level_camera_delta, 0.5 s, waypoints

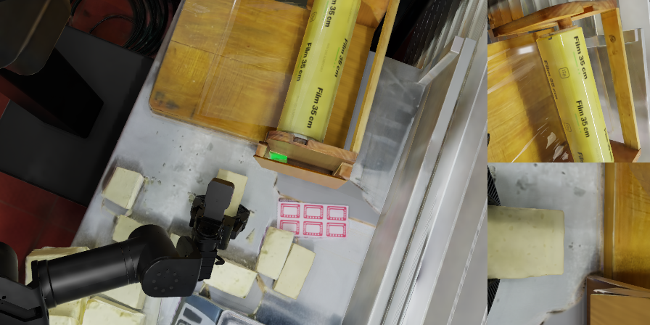R -43 1181 127, 14 87 48, 96 0 -29, 63. L -8 979 627, 62 59 -51, -62 -1 -78, 95. Camera 1235, 0 98 18, 100 0 0

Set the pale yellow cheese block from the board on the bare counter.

R514514499500505499466
